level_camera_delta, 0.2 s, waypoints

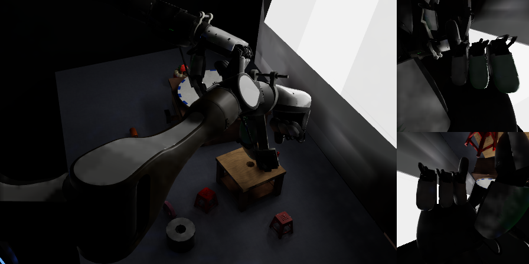R 139 532 603, -21 94 26, -79 0 -61, 55, tips 29 114 71, 31 34 77, 19 75 5, 35 73 -7, 50 72 -24. L 44 478 700, -10 34 -94, 97 -18 -17, 43, tips 38 -113 67, 38 -44 70, 19 -76 8, 34 -74 -5, 46 -74 -24. Camera 667, 0 64 77, 100 0 0

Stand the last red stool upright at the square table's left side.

R500520500500501500499t500500500i500500500 L499501499500500501506t500501500i500499500
